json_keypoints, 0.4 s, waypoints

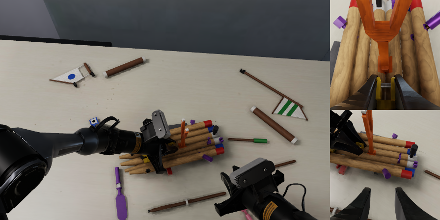R 213 -163 149, 71 44 -56, 53 -85 0, 26. L 320 -16 46, 28 -71 -64, -93 -37 0, 17. Camera -8 -31 734, 55 6 -83, 10 -99 0
{"right": {"points": [127.9, -215.4, 215.5, 200.5, -143.4, 148.6, 224.8, -182.7, 148.6]}, "left": {"points": [285.9, 69.0, 123.5, 302.4, -23.4, 46.4, 337.2, -9.5, 46.3]}}

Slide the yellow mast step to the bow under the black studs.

{"right": {"points": [127.9, -215.4, 215.4, 200.2, -143.0, 148.5, 225.0, -183.2, 148.5]}, "left": {"points": [284.3, 72.4, 125.6, 310.5, -17.5, 49.9, 329.0, -10.1, 50.1]}}
